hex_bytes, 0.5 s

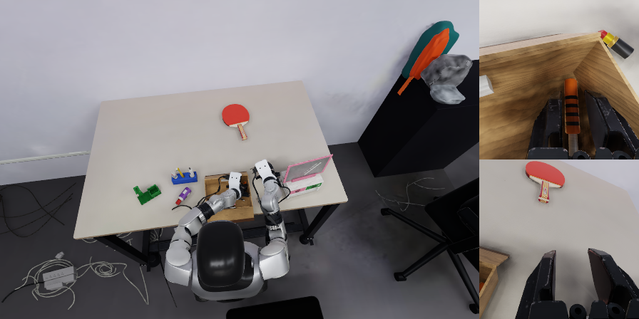R 97 924 556, -11 38 92, 90 -35 25, 30. L 9 1034 519, 39 61 69, 92 -27 -28, 21. Camera 1051, -1 84 54, 100 1 0

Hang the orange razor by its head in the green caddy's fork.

800800800800800800A4D8048007FF80D7F37FCD35
